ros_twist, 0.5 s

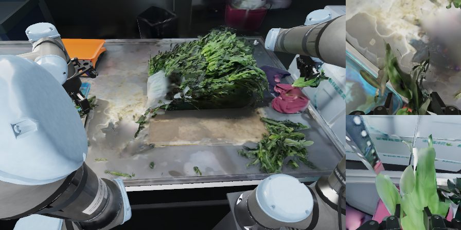R 522 -718 147, 0 -37 -93, -100 -1 0, 32. L 429 300 163, 0 0 -100, -77 -63 0, 54. Camera -113 5 725, 63 -8 -77, -12 -99 1

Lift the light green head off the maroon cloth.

right_twist: {linear: {x: -0.003, y: 0.002, z: 0.011}, angular: {x: 0.00, y: 0.00, z: 0.00}}
right_gripper: {position: 0.032}
left_twist: {linear: {x: 0.141, y: 0.224, z: -0.003}, angular: {x: 0.01, y: -0.01, z: 0.86}}
left_gripper: {position: 0.054}
